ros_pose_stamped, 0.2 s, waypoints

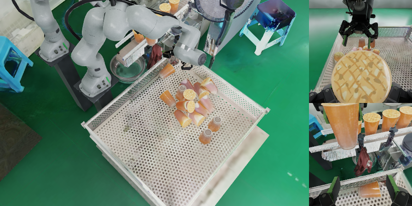R 393 -486 181, 21 82 -54, 97 -25 0, 88. L 387 -336 222, -9 -95 -31, -100 7 5, 79. Camera -459 -1096 1399, 36 30 -88, 65 -76 0
right_pose: {position: {x: 0.3927, y: -0.4857, z: 0.1807}, orientation: {x: -0.694, y: -0.536, z: -0.379, w: 0.296}}
right_gripper: {position: 0.0876}
left_pose: {position: {x: 0.3866, y: -0.3357, z: 0.2223}, orientation: {x: 0.562, y: -0.584, z: 0.383, w: 0.443}}
left_gripper: {position: 0.0788}

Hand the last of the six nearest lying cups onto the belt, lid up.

right_pose: {position: {x: 0.3869, y: -0.5032, z: 0.1870}, orientation: {x: -0.692, y: -0.537, z: -0.378, w: 0.298}}
right_gripper: {position: 0.0875}
left_pose: {position: {x: 0.3608, y: -0.2766, z: 0.2274}, orientation: {x: 0.600, y: -0.580, z: 0.385, w: 0.394}}
left_gripper: {position: 0.0380}
